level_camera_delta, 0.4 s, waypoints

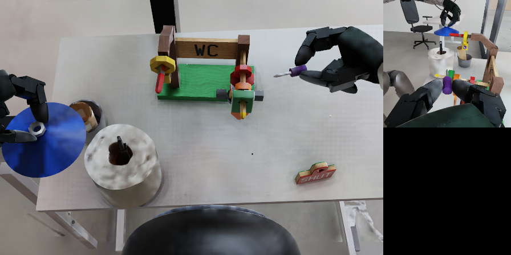R 153 564 386, -94 25 -22, -23 1 97, 12, tips -13 77 129, -13 98 127, -50 44 61. L -248 560 290, 63 72 -29, 39 3 92, 21, tips 26 72 121, 30 100 126, 53 42 46. Camera 766, -3 89 46, 100 3 0

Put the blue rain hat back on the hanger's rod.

R500500500500500500488t500500500i500500500m500500500 L613499503501522498479
